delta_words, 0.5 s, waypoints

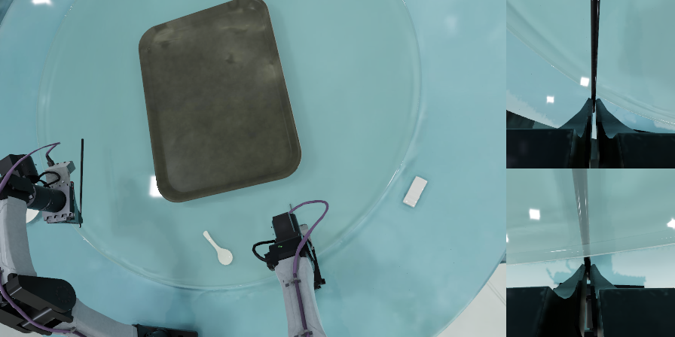R -53 919 -136, 7 97 -25, 97 -1 23, 5. L -672 837 38, -8 100 -5, 99 9 14, 3. Camera 909, -21 96 18, 98 21 0

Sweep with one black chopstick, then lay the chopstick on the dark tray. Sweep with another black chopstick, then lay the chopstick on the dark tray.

R left 91 down 3 near 15 tipaway 5 ccw 19 tipleft 2 close 5 L right 115 up 12 away 97 tipaway 3 cw 31 tipleft 17 close 3
